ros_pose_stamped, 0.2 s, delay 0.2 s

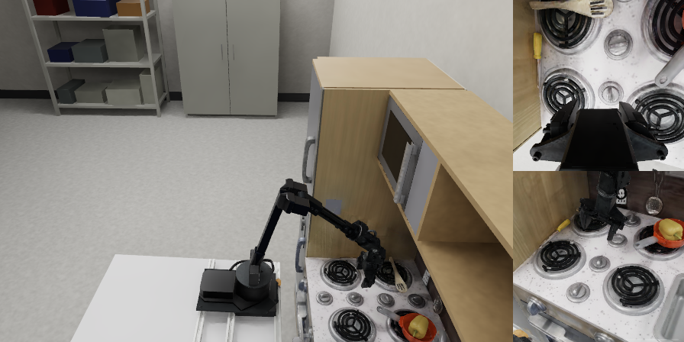R 325 43 110, 2 25 -97, 10 -96 -24, 52. Camera 36 -755 970, -3 85 -53, 100 4 0
pose: {position: {x: 0.3248, y: 0.0428, z: 0.1100}, orientation: {x: -0.991, y: -0.051, z: -0.014, w: 0.124}}
gripper: {position: 0.0520}

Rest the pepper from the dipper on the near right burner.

pose: {position: {x: 0.3526, y: 0.0195, z: 0.1107}, orientation: {x: -0.987, y: -0.126, z: -0.010, w: 0.101}}
